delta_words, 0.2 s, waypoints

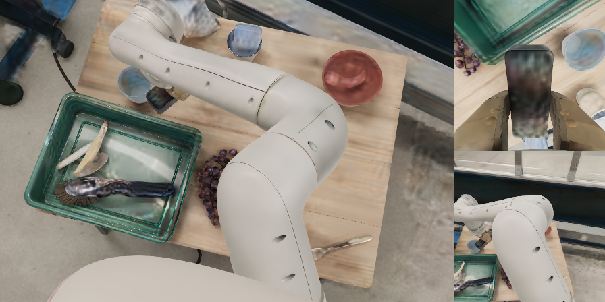R -111 1133 506, 10 99 9, -67 0 74, 47. Camera 1307, 0 95 30, 100 0 0

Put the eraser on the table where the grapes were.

R right 35 down 22 away 35 cw 1 close 44
